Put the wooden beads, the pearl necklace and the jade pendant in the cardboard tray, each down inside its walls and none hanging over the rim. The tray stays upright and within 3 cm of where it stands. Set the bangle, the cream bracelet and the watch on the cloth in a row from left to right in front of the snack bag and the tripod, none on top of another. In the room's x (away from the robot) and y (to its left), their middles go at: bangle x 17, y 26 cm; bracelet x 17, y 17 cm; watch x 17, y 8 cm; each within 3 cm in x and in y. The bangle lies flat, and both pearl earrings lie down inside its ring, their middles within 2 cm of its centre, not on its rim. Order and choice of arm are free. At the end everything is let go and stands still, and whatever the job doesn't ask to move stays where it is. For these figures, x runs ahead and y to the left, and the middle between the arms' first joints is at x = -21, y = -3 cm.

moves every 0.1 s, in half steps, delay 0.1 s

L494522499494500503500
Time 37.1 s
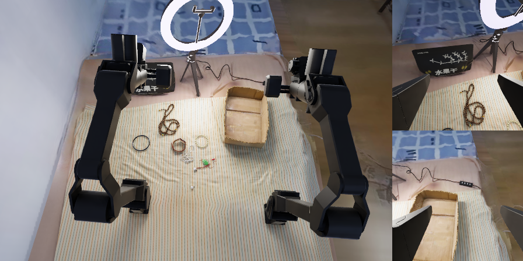C562 R580643370504569573600498495087 L466636374508568573600499490086

L481578494474504513500
L462646478451510523500
L449694451433516529500
L444712420423522526500
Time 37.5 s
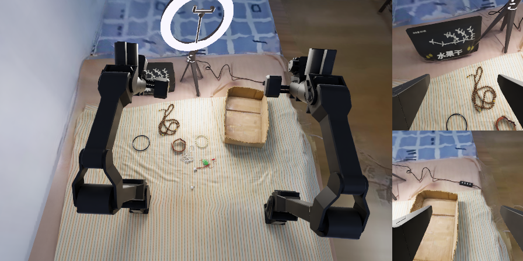C562 R580643370504569572600498495086 L461655371503583555599506485086

L449698390420526518500
L458664377427526509500
L473618387439522502500
L488570424462514498500
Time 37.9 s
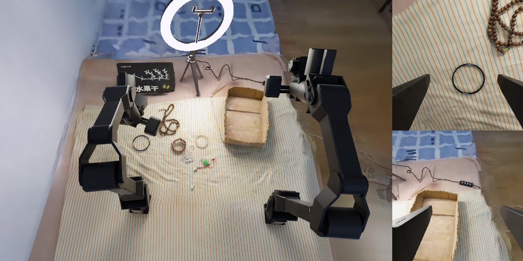C562 R580643370504569572600498495086 L451689350500600507594502466086

L497526468484506498500
L501504494
hold
hold
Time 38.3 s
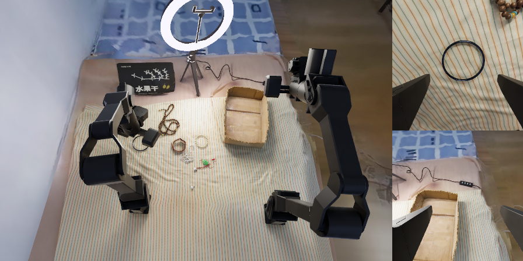C562 R580643370504569572600498495086 L450694343501600495592497461086

hold
L502506504502500500495
L503514506502500500495
L504512504
L502510502
L504512504
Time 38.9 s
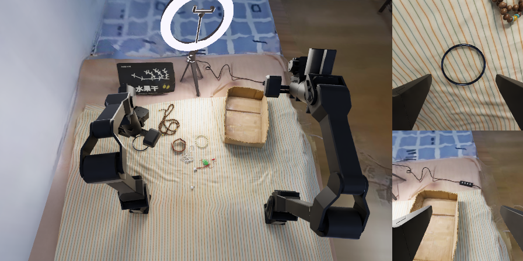C562 R580643370504569572600498495086 L451696344501600496592497461082

L504512504
L504512504
L502512502502502500500
L502510504
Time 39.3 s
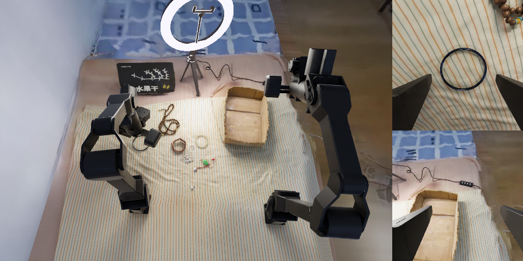C562 R580643370504569572600498495086 L451699345501600496592498461082

L502508502
L502508500
L502510498
L502510500
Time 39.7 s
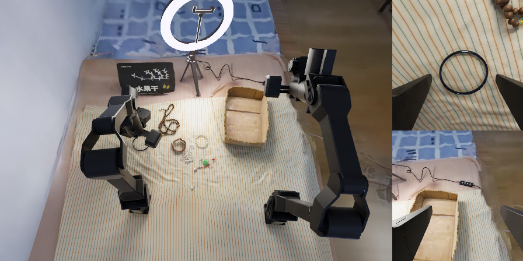C562 R580643370504569572600498495086 L452700345501600497592498461082

L500510500
L500508498
L500508498
L500508498
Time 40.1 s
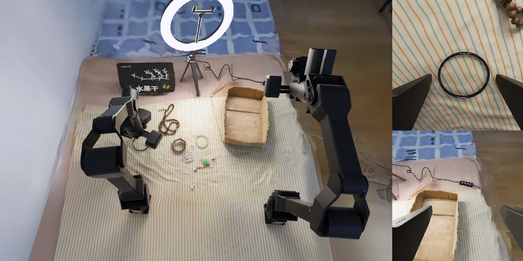C562 R580643370504569572600498495086 L452702345501600497592498461082

L500510498
L500510498
L500508500
L500506500
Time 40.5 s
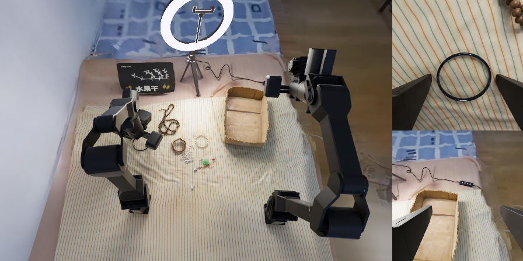C562 R580643370504569572600498495086 L452703345501600497592498461082

hold
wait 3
L500498498
L500496500
L500496502500500500494
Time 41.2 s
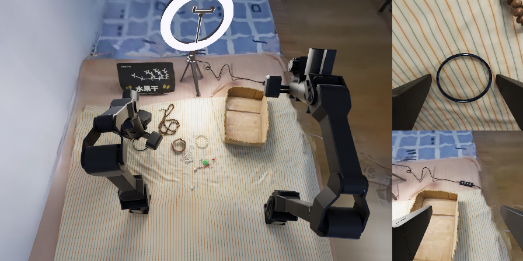C562 R580643370504569572600498495086 L452704345501600497592498461082

L500498502500500500494
L500500500500500500488
L500500500500500500488
L500498498500500500488
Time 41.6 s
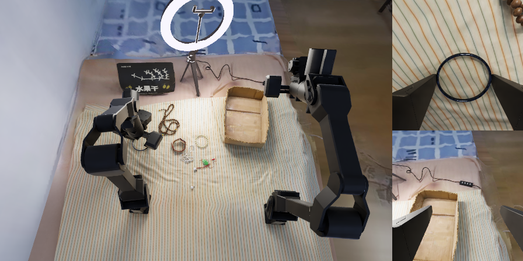C562 R580643370504569572600498495086 L452703345501600496592498461067

L500494498500500500488
L502482500500500500489
L500472500500500500490
L500468502502500500494
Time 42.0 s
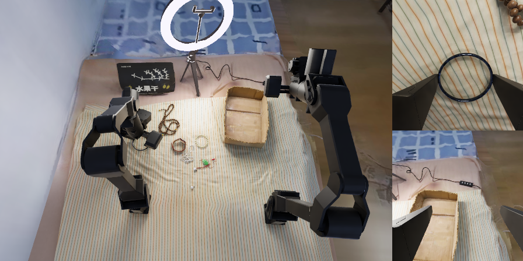C562 R580643370504569572600498495086 L452700345501600496592497461065

L500470500502500500494
L500482500500500500494
L500492500500500500504
hold
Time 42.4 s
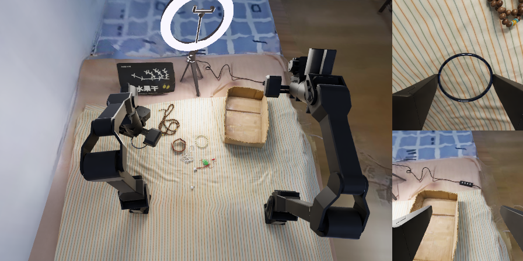C562 R580643370504569572600498495086 L452697345501600496592498461065

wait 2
L499498510500496500500
L499494532500486500500
L498490562502474500500
L497490588502466498500
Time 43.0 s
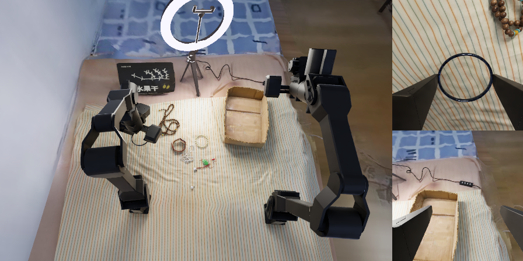C562 R580643370504569572600498495086 L452696350501600497594498466065

L497494604500460498500
L497500608500456498500
L497508604500456498500
L499514590500462498500
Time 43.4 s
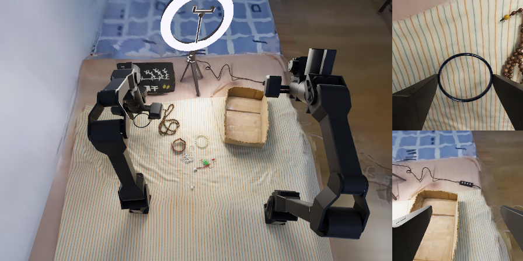C562 R580643370504569572600498495086 L451696371502600497600498493065

L501516570500470498500
L500512542500480500500
L500506518500492500500
L500502504
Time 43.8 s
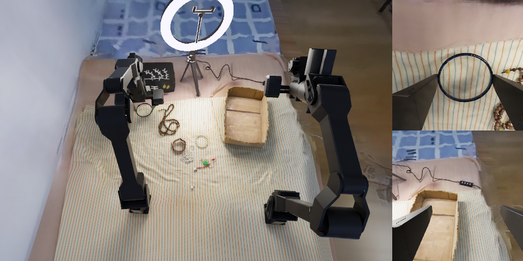C562 R580643370504569572600498495086 L451699383503600498599497512065

hold
hold
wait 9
L500504500
L500512500
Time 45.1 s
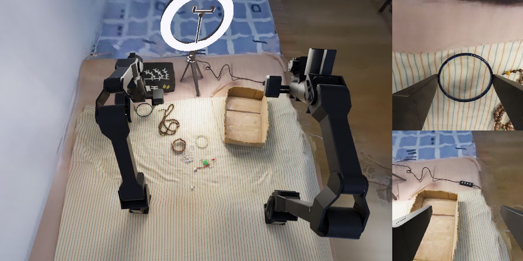C562 R580643370504569572600498495086 L451699384503600498599497512065

L500516500
L500516500
L500512500
L500508500
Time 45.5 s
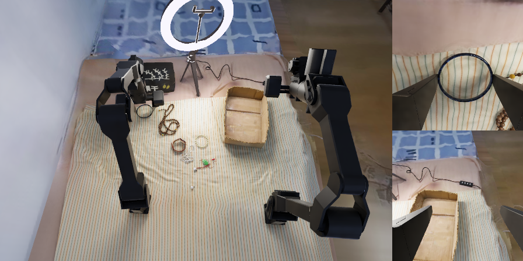C562 R580643370504569572600498495086 L451702384503600498599497512065

L500506500500500500514
L498504500500500500510
L500500500500500500505
L500498500500500500495
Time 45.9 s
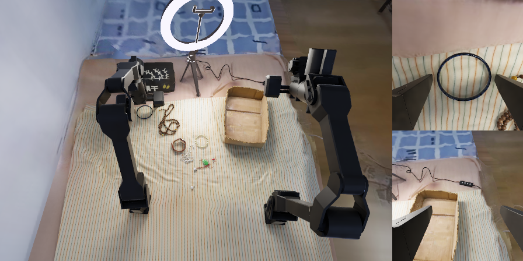C562 R580643370504569572600498495086 L451703384503600498599497512075

L500486500
L498474500
L500468500500500500494
L500468498500498500494
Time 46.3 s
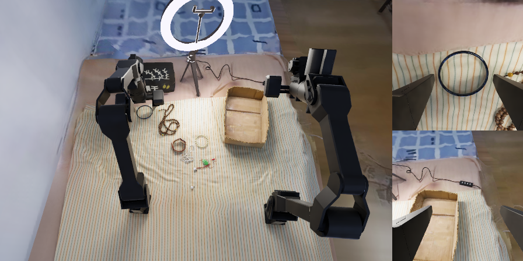C562 R580643370504569572600498495086 L451700384503600497599497512073

L500482500500500500488
L500494500500500500488
L500500500500500500488
L500500500500500500488
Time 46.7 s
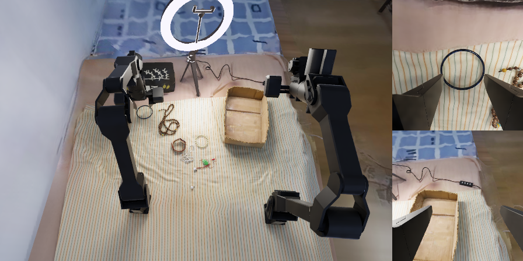C562 R580643370504569572600498495086 L452697384503600498599497512054

L500500500500500500488
L500500500500500500496
L500500500500500500494
hold
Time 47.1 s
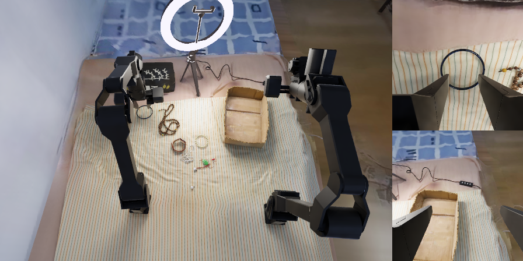C562 R580643370504569572600498495086 L452697384503600498599497512031

hold
hold
hold
hold
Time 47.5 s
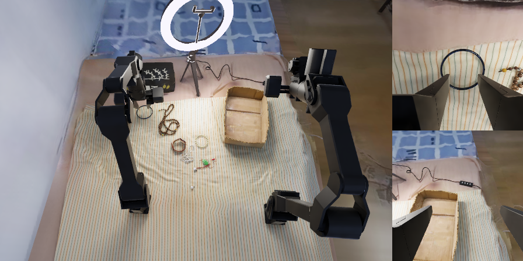C562 R580643370504569572600498495086 L452697384503600498599497512035

L504500496500504500500
L521498492500520500500
L538498484500540502500
L553496475500558502500
L560498468500568502500
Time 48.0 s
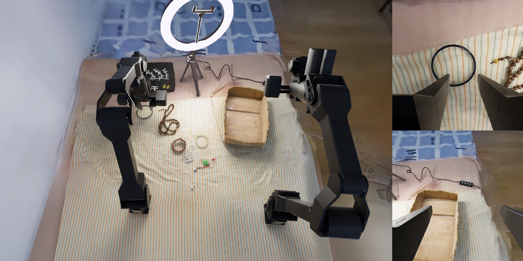C562 R580643370504569572600498495086 L456696381502600497600498493035

L560498464500574504500
L558500462500572504500
L550498465502564502500
L537498470502550502500
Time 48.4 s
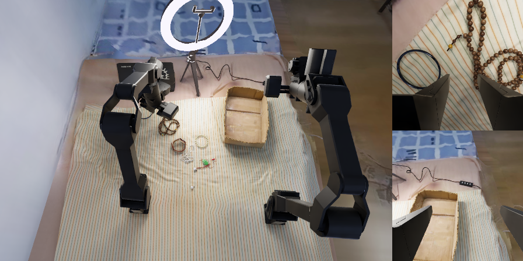C562 R580643370504569572600498495086 L467696373500600496585498447035

L522498482500532502500
L509500493500512500500
hold
hold
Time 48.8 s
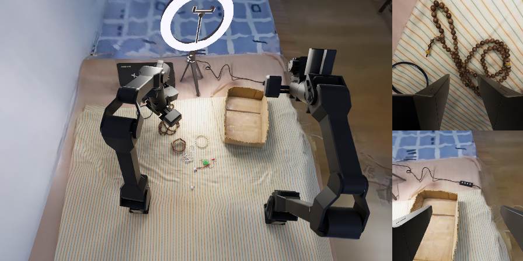C562 R580643370504569572600498495086 L471696369500600497573498432035

hold
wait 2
R511500495500504500500 L504510502
R521500488500508500500 L507520507
R526502487500510500500 L509526509
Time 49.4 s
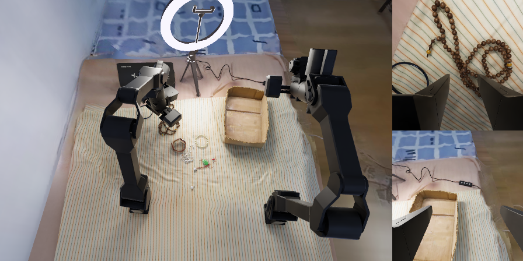C562 R582643369506569572600498493086 L471697370500600497573499432035

R524502484500508500500 L507526509498502500500
R524500484500508500500 L504524504
R524500484500510500500 L502522502
R522500486500510500500 L500516502
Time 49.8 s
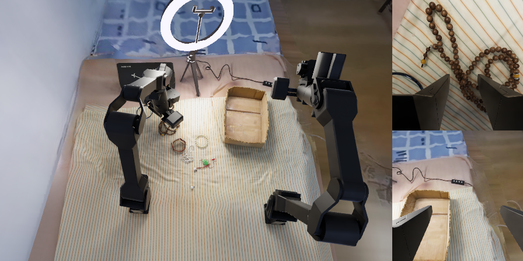C562 R586643366510569572599498488086 L472702371500600497573498432035

R524502486500508500500 L500512500
R524500486500508500500 L500506500500498500489
R524502484500510500500 L500504498500500500489
R522500486500510500500 L500502498500500500491
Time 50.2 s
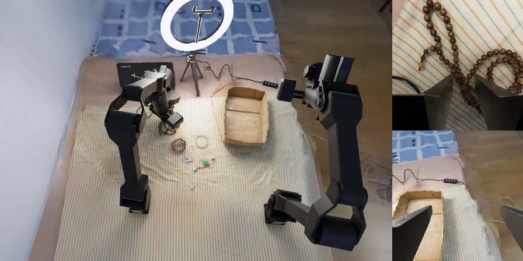C562 R591643363515568571598498481086 L472704371500600497573498432024

R524502486498508500500
R524500484498508500500 L498500500498500500490
R524500484500508500500 L498502500
R524500486500510500500 L500500502500500500493
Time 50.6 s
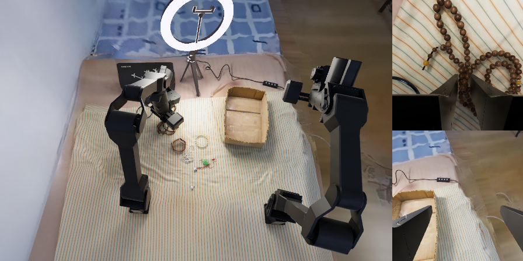C562 R596643360520569570597498474086 L472704371500600496573498432013

R524502486500510500500
R526500487500510500500 L500502498500500502489
R524500484500508500500 L500502500500500500490
R524502484500508500500 L500500500500500500492
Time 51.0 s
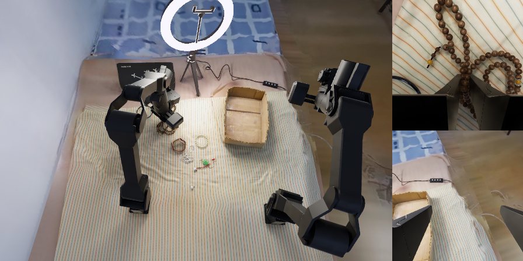C562 R601643357525569568595498468086 L472704371499600497573498432008

R524500484500510500500 L500498500500500500492
R524500486500510500500 L500496500500500500492
R524498486500508500500 L500494498
R524500484500508500500 L500482502
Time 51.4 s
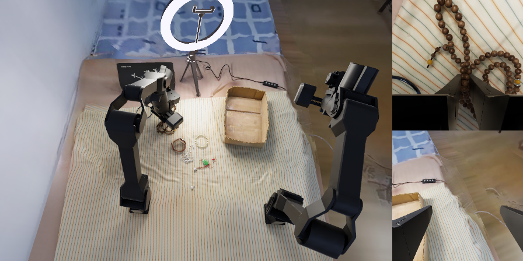C562 R606643354529569566592498462086 L472704371499600496573498432008

R524500484500510502500 L500474502
R524502486500510502500 L500470500
R524500486500508500500 L500468500
R522502486500508500500 L500468500
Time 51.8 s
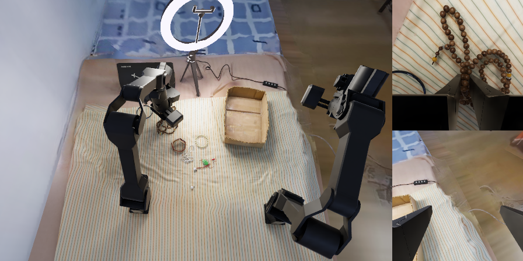C562 R611643350534569564590498455086 L472699371499600496573498432008

R522500486500508500500 L500470500
R515500491 L502480502
R513500493500506500500 L500482500
R513500491 L498480500
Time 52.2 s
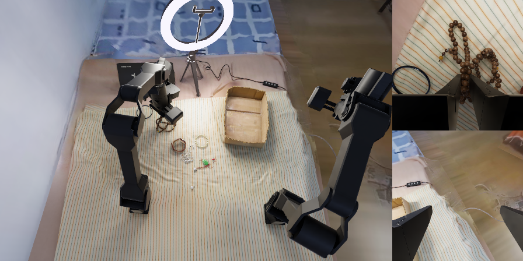C562 R615643348537569562587498451086 L472694371499600496573498432008

R515500491500506500500 L500480500
R511490493 L500476500
R505480494 L498472500
R502486496 L500478502
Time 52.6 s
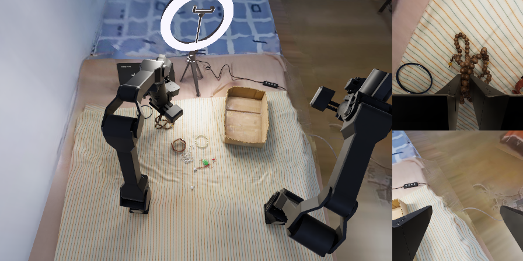C562 R617642346538569561586498449086 L472690371499600496573498432008

R502484498 L500480500
R502482498 L500474498
R505476494 L500468500
R503476494 L500468500
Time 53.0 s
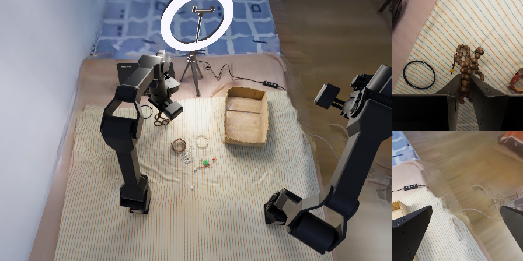C562 R618638346539569561585498448086 L472685371500600496573498432008

R502486496 L500480500
R500496500 L500492500
hold
hold
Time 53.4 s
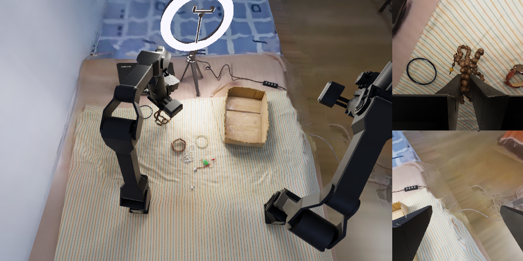C562 R618635345539569561585498448086 L472682371499600496573498432008

hold
hold
hold
hold
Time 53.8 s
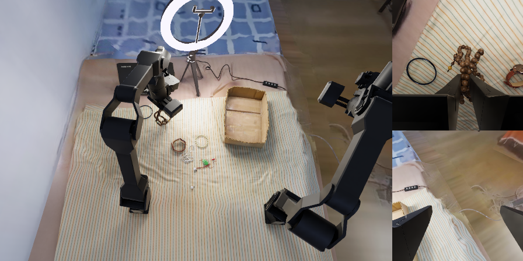C562 R618635345539569561586498448086 L472682371500600496573498432008

L509496507502502500492
L540488526508506499492
L581474549519514496492
L626458561525520491492
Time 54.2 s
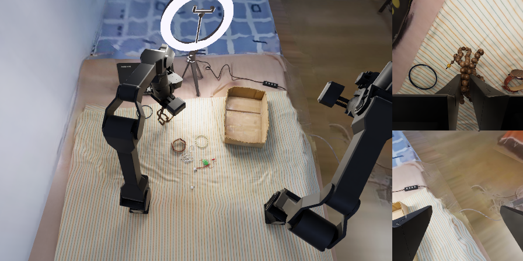C562 R618635345539569561586498448086 L480680375501600502570501428008

L663448561529524487492
L694440548532526483492
L712436526530528479492
L713434502527528475492
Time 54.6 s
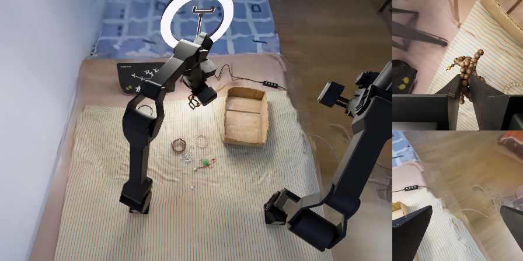C562 R618635345539569561586498448086 L510672384511597519558509419008

L701434478525526474492
L673442463519522476492
L633454461514518481492
L579472472507510489492
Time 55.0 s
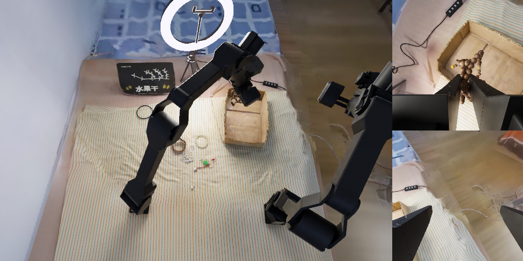C562 R618635345539569561586498448086 L547661380531590530546514412007

L531488489503504494492
L504500498
hold
hold
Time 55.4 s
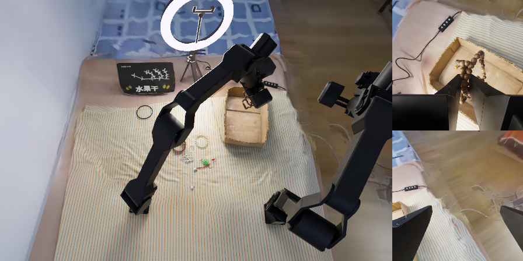C562 R618635345539569561586498448086 L553659377535588531544514411007

hold
hold
hold
L509580509493500509492
L511726511475500526492
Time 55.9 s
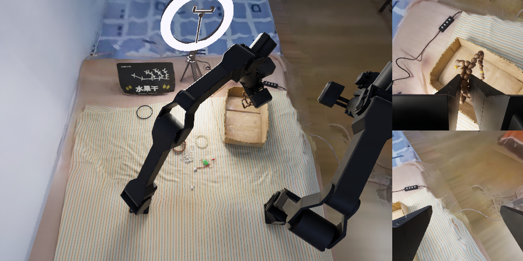C562 R618635345539569561586498448086 L554660378535589531544514411007

L502770502471500531492
L493660493482500520492
L498534498
L504490502
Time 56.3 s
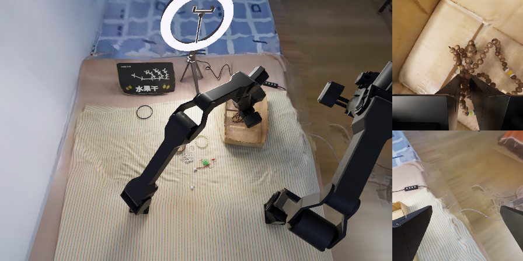C562 R618635345539569561586498448086 L553697378520596517542507410008

hold
hold
hold
hold
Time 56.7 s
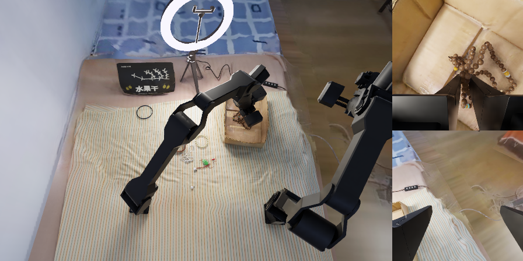C562 R618635345539569561586498448086 L554696378521596518542508410008

hold
hold
L500498500500500500532
L500496500500500498532
